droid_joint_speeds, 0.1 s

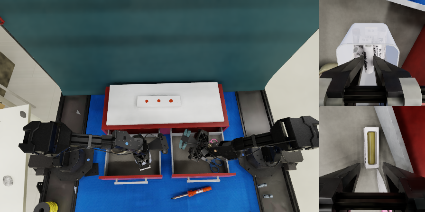R joints 1 4 45 -41 33 55, 70 -139 29, 36 25 -90, 89 -38 25, 34. L joints 1 7 23 -1 60 -13, 6 113 81, 0 1 -100, -97 -26 0, 12. Camera -158 30 1012, 41 0 -91, -2 -100 0

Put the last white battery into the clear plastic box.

[0.02, 0.02, -0.08, 0.01, 0.05, 0.02, 0.46, 0.00, 0.00, 0.00, 0.00, 0.00, 0.00, 0.88]
